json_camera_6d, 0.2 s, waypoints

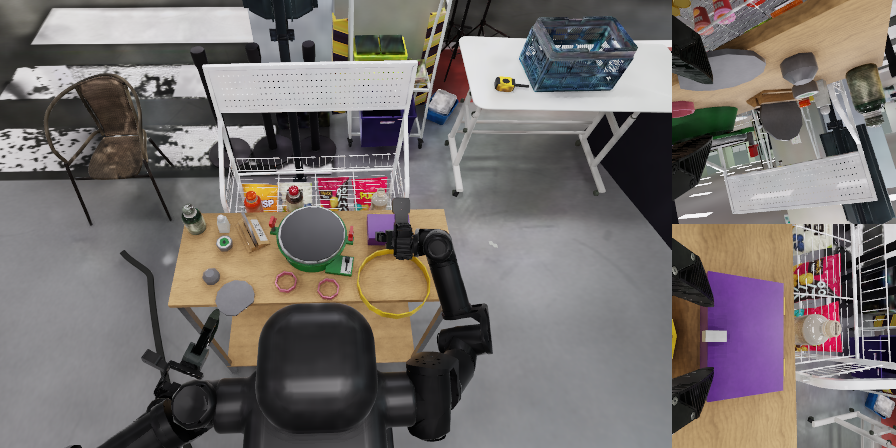R 188 33 1374, 0 -8 100, 100 0 0, 58. L -359 270 1247, 29 -75 60, 29 -53 -80, 50. Camera 1361, 1 -55 -84
{"right": {"position": [0.188, 0.033, 1.374], "rotation": [-0.004, -0.996, -0.084, 1.000, -0.004, 0.001], "gripper": 0.058}, "left": {"position": [-0.359, 0.270, 1.247], "rotation": [-0.913, -0.402, -0.064, 0.288, -0.527, -0.799], "gripper": 0.050}}

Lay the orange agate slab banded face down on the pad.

{"right": {"position": [0.188, 0.033, 1.375], "rotation": [-0.005, -0.996, -0.084, 1.000, -0.005, 0.001], "gripper": 0.057}, "left": {"position": [-0.359, 0.292, 1.265], "rotation": [-0.944, -0.327, 0.051, 0.144, -0.545, -0.826], "gripper": 0.050}}
